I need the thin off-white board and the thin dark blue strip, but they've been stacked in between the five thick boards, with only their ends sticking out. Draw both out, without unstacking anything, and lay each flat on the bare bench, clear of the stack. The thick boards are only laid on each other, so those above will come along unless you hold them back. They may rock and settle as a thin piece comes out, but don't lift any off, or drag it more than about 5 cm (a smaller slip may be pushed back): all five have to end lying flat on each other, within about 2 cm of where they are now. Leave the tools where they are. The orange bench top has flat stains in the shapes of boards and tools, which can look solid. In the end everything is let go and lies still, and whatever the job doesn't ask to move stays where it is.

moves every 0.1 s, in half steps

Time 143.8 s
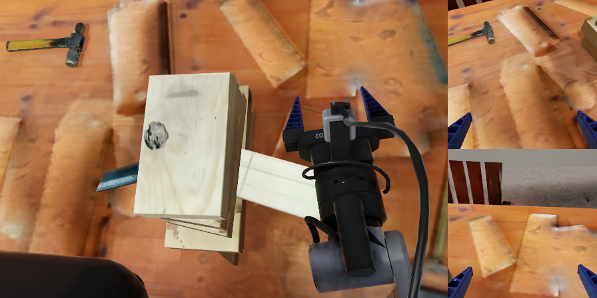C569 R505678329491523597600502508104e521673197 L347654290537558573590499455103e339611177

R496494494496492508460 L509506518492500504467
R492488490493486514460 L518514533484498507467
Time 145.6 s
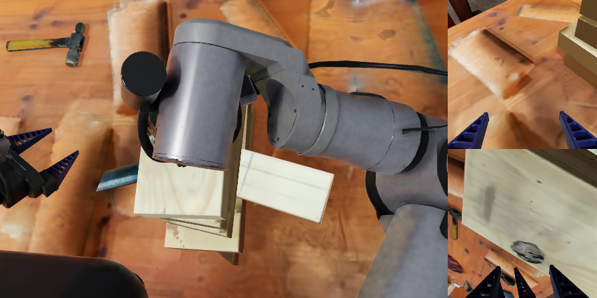C569 R441651308466590527525536410049e524619280 L387678314555551566573509432071e321600222

R385526491477564481500 L549502426496568496500
R416524492485546485500 L531492430496568492500
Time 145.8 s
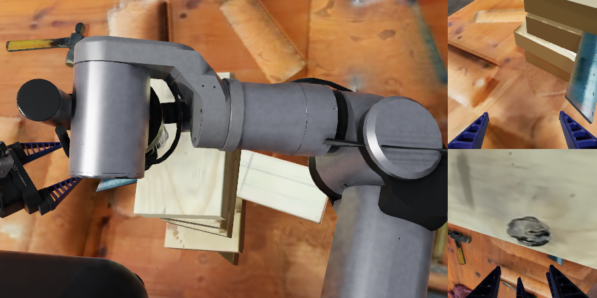C569 R430653307477594526506528404049e510614284 L393678305572551547552506415071e321605220

R448516496494530490500 L523486433493570488500
R478508501496516494500e474456501 L508488456496550490500
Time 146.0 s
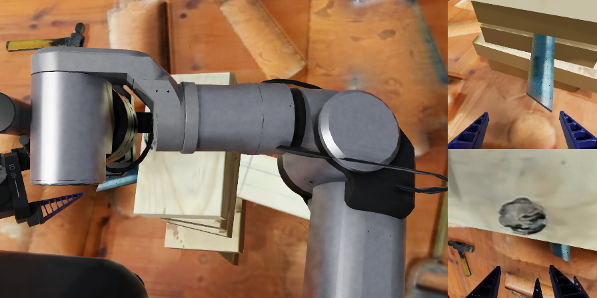C569 R425655306482595525498525403049e503611285 L395676298583549527530502405071e321608223

R494502500e504452500 L501492474496534492500
R506498510 L501496486498516496500
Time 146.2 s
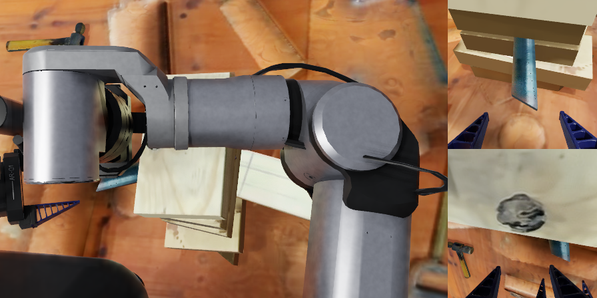C569 R425655307483595525498525403049e503607285 L395675295587547518520500402071e321609226

L498500500
hold
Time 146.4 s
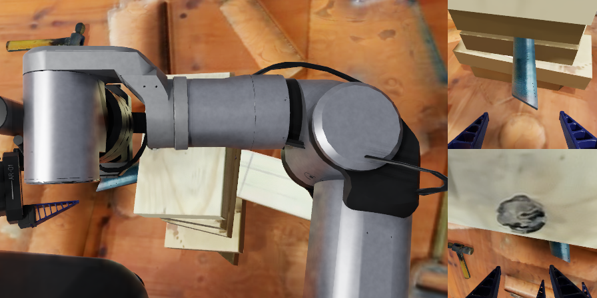C569 R425655307484595525498525403049e503606285 L395675295587547518520500402071e321609226

hold
hold
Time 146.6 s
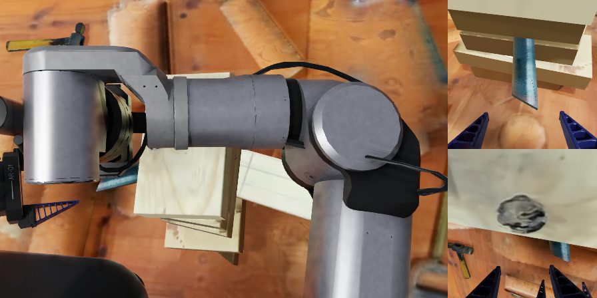C569 R425655307484595525498525403049e503606285 L395675295587547518520500402071e321609227

R500512500502502496500 L516508503500502500487
R500526500502504490500 L534514506500502500487
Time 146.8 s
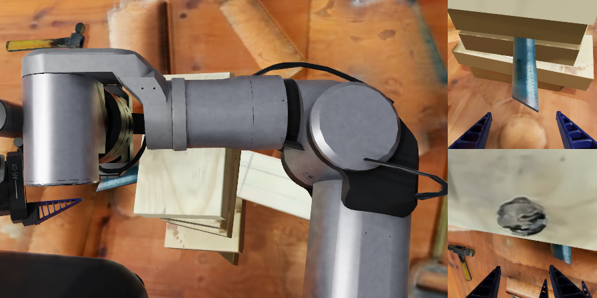C569 R426657307486596526497526403049e502606285 L397677296587547518520500402062e321610228

R498544498499504480500 L550520508500502500494
R500556500499506476500e452478498 L556524507
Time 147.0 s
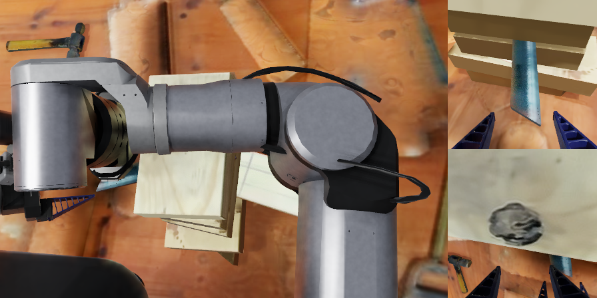C569 R425662307494597525497525403049e498606285 L402679297586547517520500402058e321612231

R502558500499506476500e454474496 L554524507
R506552504501506478500 L551522510
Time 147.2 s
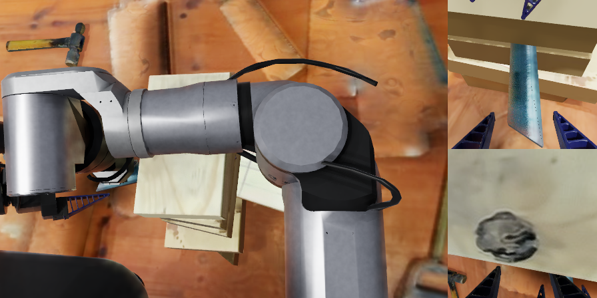C569 R426668307502597525497525403049e493604285 L408682298586547517519500402058e321615234

R504546500501504482500 L538514506
R506542500499504484500 L526508503
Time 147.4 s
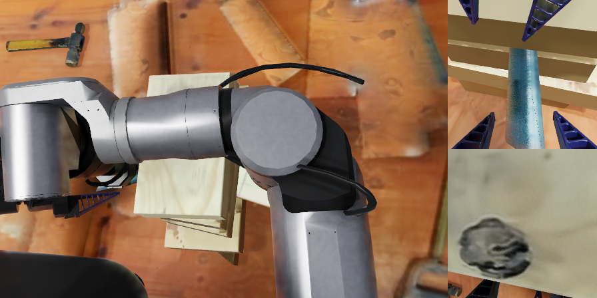C569 R426672307509596525497525403049e489604284 L411684298587547517519500402058e322617235

R504530500500502490500e478484495 L514506501500500500460
R502520502500502494500e486476495 L508502502500500500460
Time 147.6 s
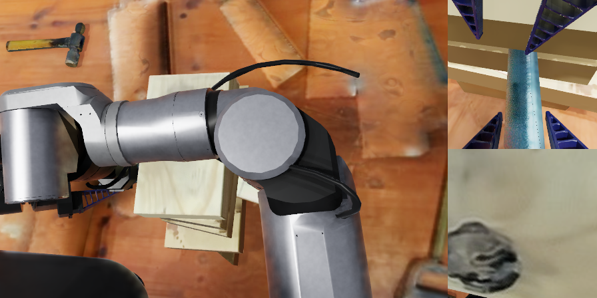C569 R426675307512596524497525403049e487603284 L412684298587547517519500402039e322618236

R504508506 L504500500500500500460
L502500500500500498467
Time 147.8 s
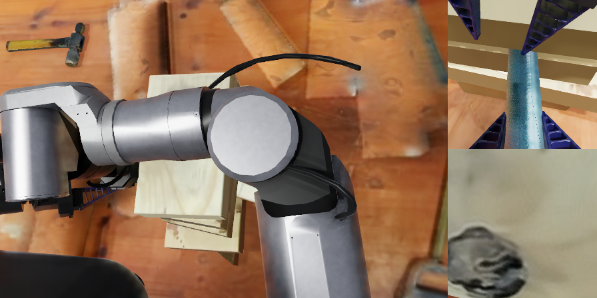C569 R427676307513596525497525403049e486602284 L412684299587547517519500402034e322618236

L502500500500500498467
L500500500500500500467
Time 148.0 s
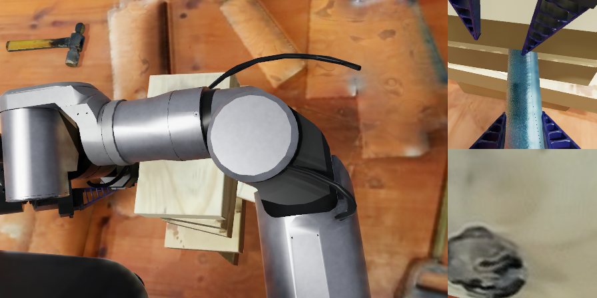C569 R427676307513596525497525403049e486602283 L412684299587547517519500402034e322618236

hold
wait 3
R504500500 L496500500
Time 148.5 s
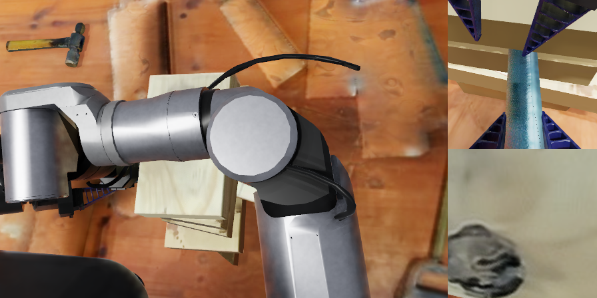C569 R427676307513596525497525403049e486602283 L412684299587547517519500402034e322618236

R508500500 L492502502
R514500501 L482504505
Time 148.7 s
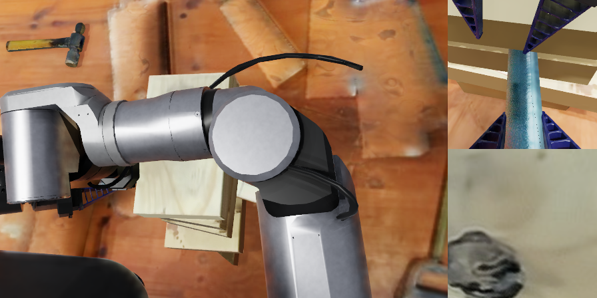C569 R428676307513596525497525403049e487602284 L412684299587547517519500402034e322618236

R514500499e512482499 L476504505
R510500500e506480498 L472504505
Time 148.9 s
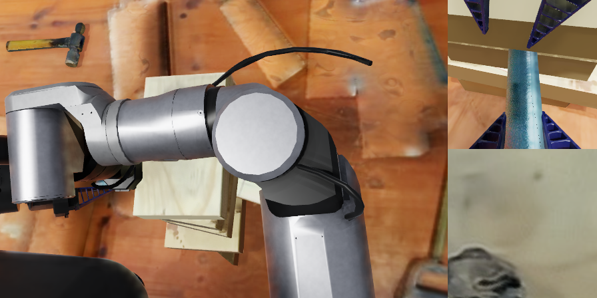C569 R428676306512596524497525403049e488600284 L410684299587546516518500402034e322618235

R506498506 L468504508
R504500504 L466504508
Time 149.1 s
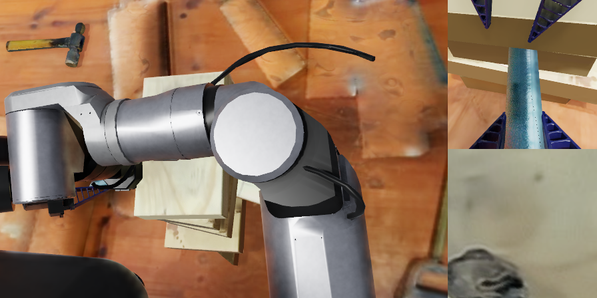C569 R428676307512596525497525403049e488600284 L407684299587546516518500402034e322618235

R506500504 L464506508
R506500502 L466506508
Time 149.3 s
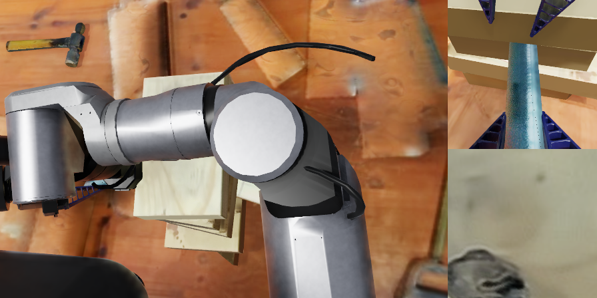C569 R428676307512596525497525403049e488600284 L405684299587546516518500402034e322617234

R506500502 L468504508
R506500502 L466504506
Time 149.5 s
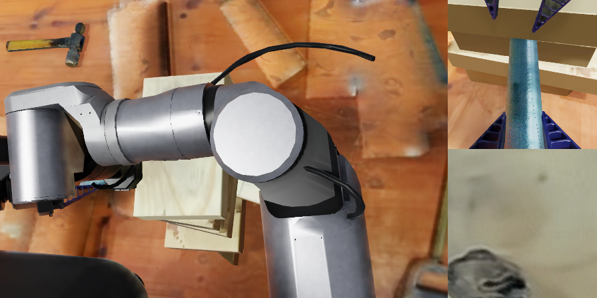C569 R428676307512596525497525403049e488599283 L402684299587546516518500402034e322617234

R506500502e500488498 L464506506
R506500502e500488498 L462506508
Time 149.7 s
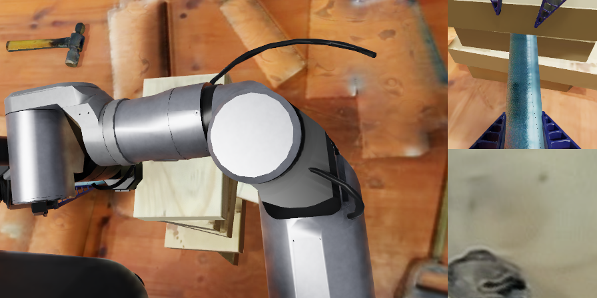C569 R428676306512596524497525403049e488599283 L399684300587546516518500402034e322617233

R506498506 L462506508
R506500504 L460506508
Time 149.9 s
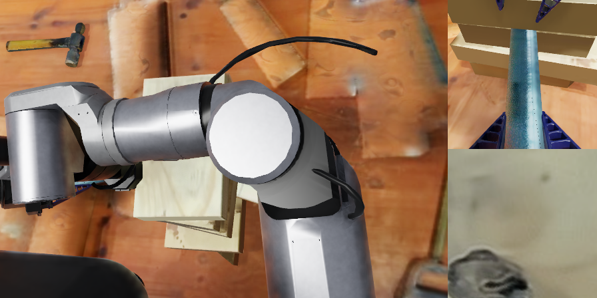C569 R428676307512596525497525403049e488598283 L396684300587546516518500402034e322616233

R506500504 L458504506
R504500502 L452504506
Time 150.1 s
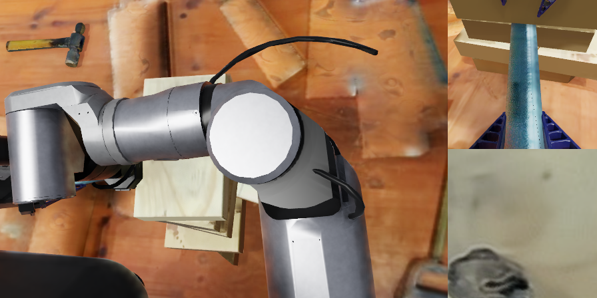C569 R428676307512596525497525403049e488598283 L393684300587546516518500402034e321616233

R504500502 L448504506
R504500502 L442504507
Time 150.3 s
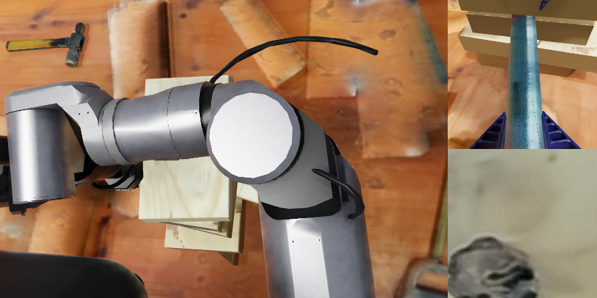C569 R429676307513596525497525403049e488598283 L388684300587546516518500402035e321616232

R504500502 L440504507
R504500502 L436502505
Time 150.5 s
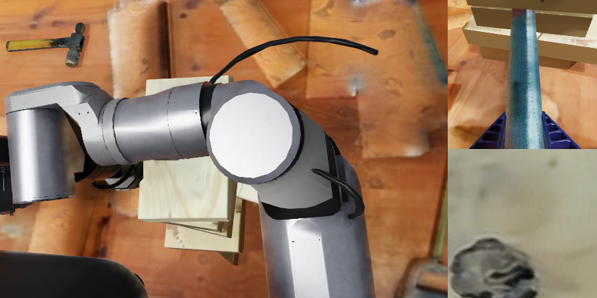C569 R429676307513596525497525403049e488598283 L382684300587546516518500402035e321616232

L434500505
R490500500 L444500505
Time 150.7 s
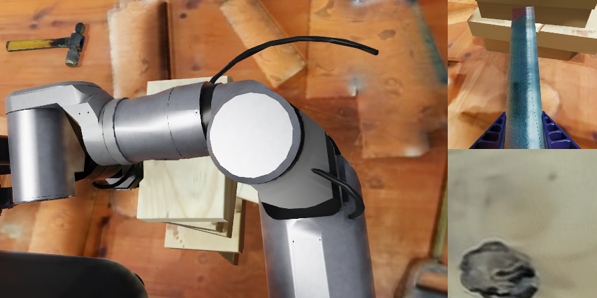C569 R429676307513596525497525403049e488598283 L375684301587547517519500402034e321616233

R476500501 L460498506
R480500501 L480500503
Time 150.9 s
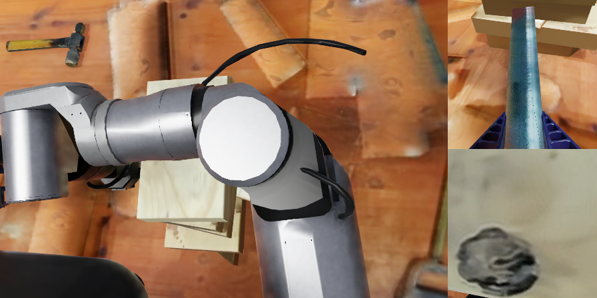C569 R427676307513596525497525403049e486598283 L372684301587547517519500402034e321616233

R492498500 L494500502
R496498500
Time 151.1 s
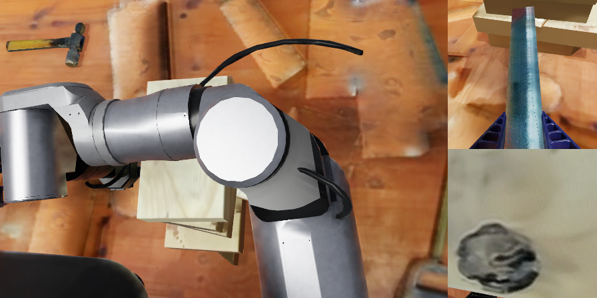C569 R426676307513596525497525403049e486598283 L372684301587547517519500402034e321616233

R496498500
R496498500
R496498498
R496498498
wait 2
R496482498500496508500 L484522493500488498490
R494466498501494516500 L465546488500478498490
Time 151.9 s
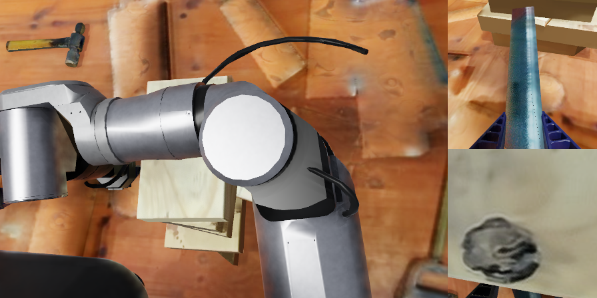C569 R426674307509596525497526403049e488597283 L370687301586546522524501403034e321618231

R498438502503492528500 L457582482498474498490
R500418500504486536500 L459598488498474498490
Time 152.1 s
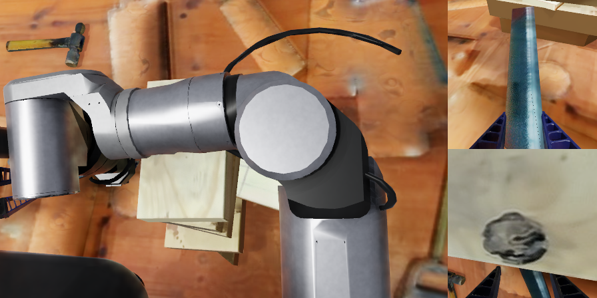C569 R425666307497596527498526404049e497595283 L365696299584545530533500406034e322623228

R530412509511470527540 L467608488498482500490
R559418513523456517540 L474606493500490500490
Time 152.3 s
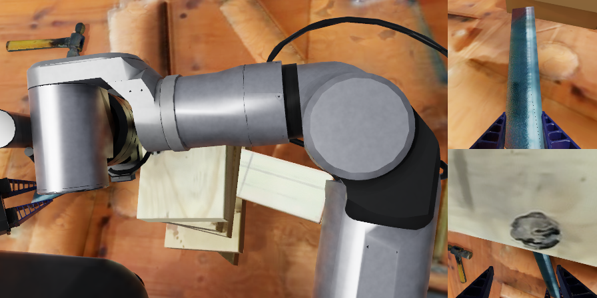C569 R430657309485594531509532406072e510593282 L362707298582545534538500408034e324631227

R589436520534444504540e641504469 L486580499
R607452523544434494521e648518451 L492556500
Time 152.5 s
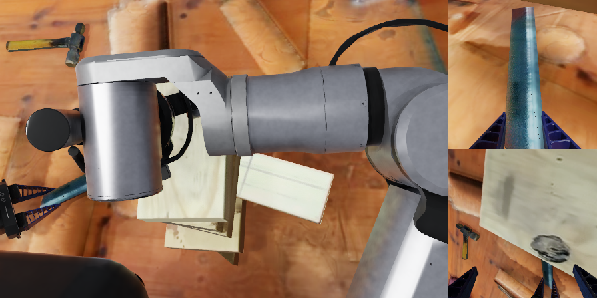C569 R440650312477589540530546416098e525593278 L361715297582545535539500408034e326638228

R607478521546436490508 L494530502
R599494521548440490500 L496520500
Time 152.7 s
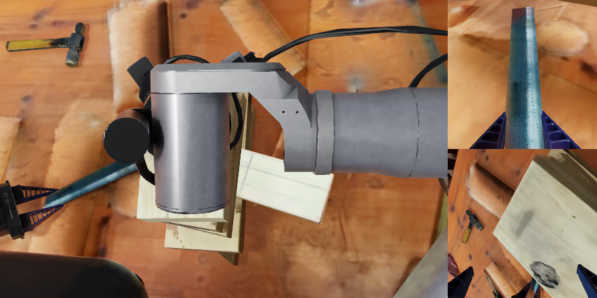C569 R451648315469581549551558436102e540595270 L361718297582545535540500408034e328640230

R601522515549440488500 L498510502500500500530
R603540513553440485500 L500506500500500500530
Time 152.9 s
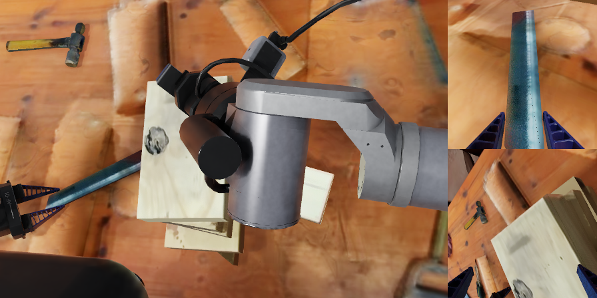C569 R461649318460572557566566464102e553597257 L361719298582545535540500408048e328641230

R598560497553440483500 L500504500500500502525
R593572486555442483500 L500502500500500502506
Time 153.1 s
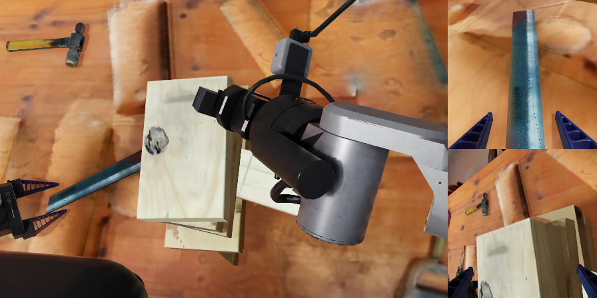C569 R471655318450561562575566497102e562598243 L361719298582545536540500408063e328641230

R587580468551448484500e540492382
R580580454549452484500
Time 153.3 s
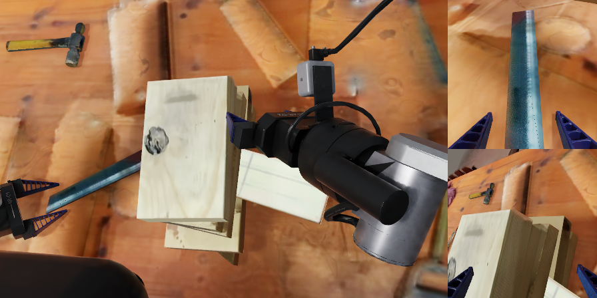C569 R479662314440551562577558526102e566597231 L361719298582545535540500408063e328641230

R581580440549450484500
R587584430549450482500
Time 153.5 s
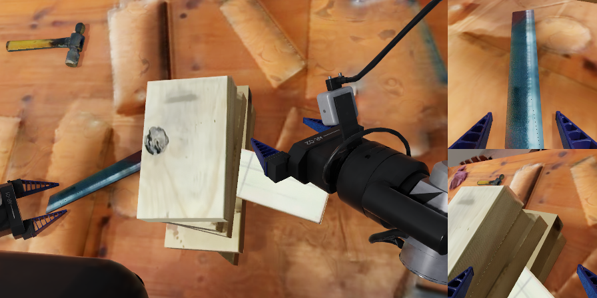C569 R486669308431542559573545552102e567596226 L361719298582545535540500408063e328641230

R588588414549444480500
R592592414543450480500
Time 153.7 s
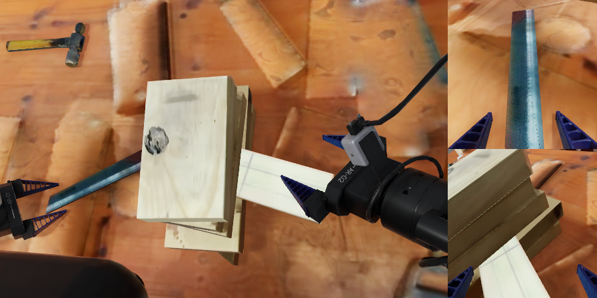C569 R495677299422537551562528574102e568597224 L361719298582545535540500408063e328641230

R578576424539452484500
R571572431535454486500
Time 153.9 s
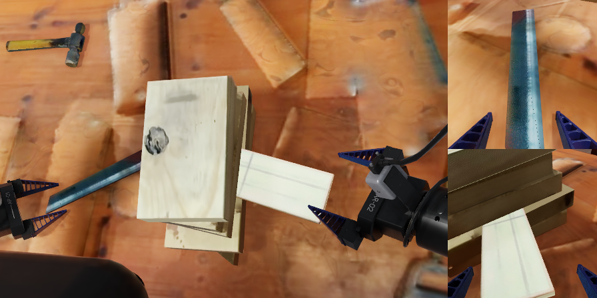C569 R502684291416534541548512587102e568602225 L361719298582545535540500408063e328641230

R554554449527466489500
R540538464518476491500
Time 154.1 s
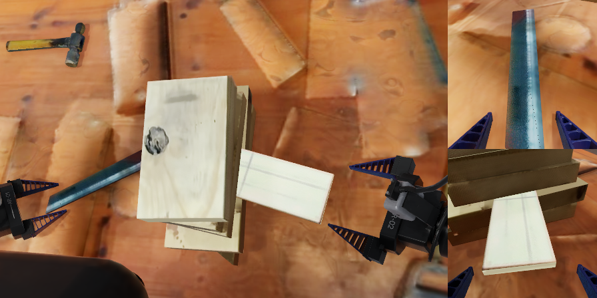C569 R507689286412534534537502593102e568605226 L361719298582545535540500408063e328641230

R519518481508488496500
R508508496
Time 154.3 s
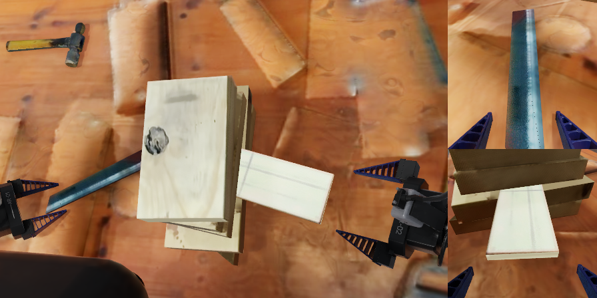C569 R508691285412534532534500594102e568607227 L361719298582545535540500408063e328641230

hold
hold
L496484498
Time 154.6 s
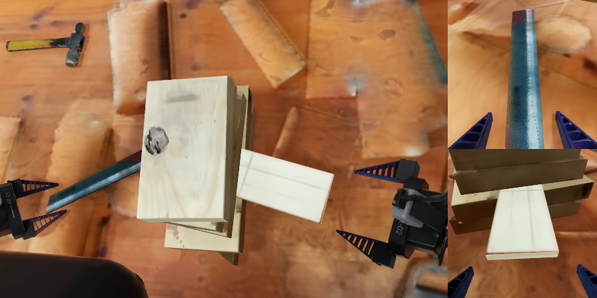C569 R508691285412534532534500594102e568607227 L361718298582545535540500408063e328640230

L494470496
L512442501496508502492
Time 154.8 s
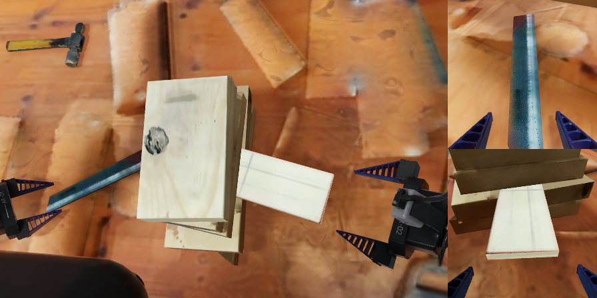C569 R508691285412534532535500594102e568607227 L360714297582546534539499408062e326636229

L530420505494514506492
L563408515492524510495
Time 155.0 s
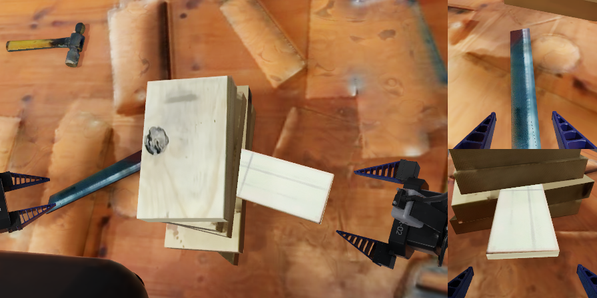C569 R508691285412534532535500594102e568607227 L364705299582550528534498406056e323627230

L589412514489530513500
L597412517493530512500
